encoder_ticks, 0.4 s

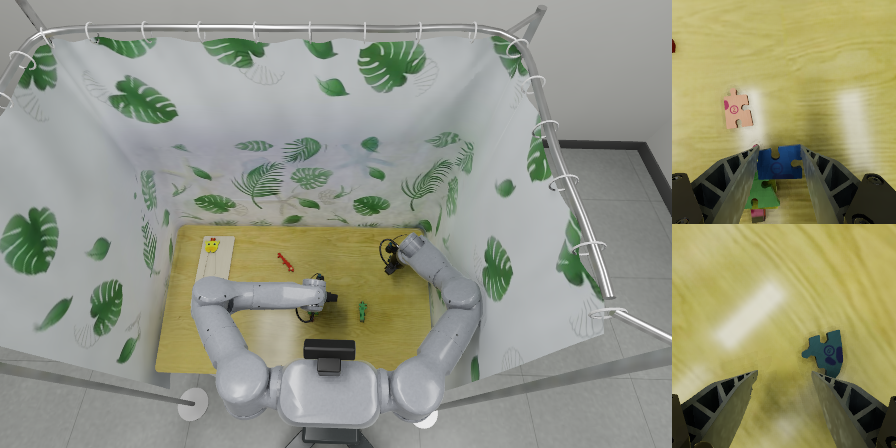R joints -8 -52 -31 -61 70 35 29, 511 -232 36, 15 19 -97, 75 -66 -1, 44. L joints 18 -54 17 -110 -135 8 66, 360 54 61, 29 -3 -96, -10 -100 0, 34. Camera -84 -14 1407, 50 1 -87, 3 -100 0
1953,1462,1696,1348,2841,2444,2373,44,2253,1430,2240,800,517,2137,2800,34

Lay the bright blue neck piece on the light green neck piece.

1937,1391,1663,1503,2787,2357,2498,44,2265,1455,2248,759,528,2093,2817,27
